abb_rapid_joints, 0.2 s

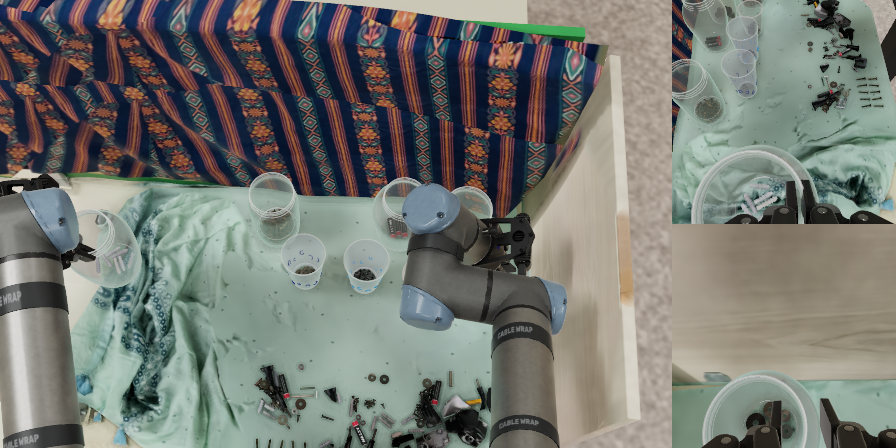R joints 84 -79 110 -125 -121 82, 529 -287 164, 0 -53 -85, -100 0 0, 29. L joints 107 -87 85 -78 -120 110, 447 358 364, 0 -52 -85, -100 0 0, 7. Camera 72 -32 1459, 38 3 -92, 8 -100 0
T_ROB_R: MoveAbsJ [83.6,-79.0,109.8,-124.6,-121.2,82.0], vmax, fine, tool0;
T_ROB_R: g_MoveTo 29.4;
T_ROB_L: MoveAbsJ [107.2,-87.3,85.0,-77.5,-119.9,109.7], vmax, fine, tool0;
T_ROB_L: g_MoveTo 6.7;

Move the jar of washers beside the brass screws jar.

T_ROB_R: MoveAbsJ [83.6,-78.1,110.7,-126.4,-121.2,82.0], vmax, fine, tool0;
T_ROB_R: g_MoveTo 0.1;
T_ROB_L: g_MoveTo 0.0;
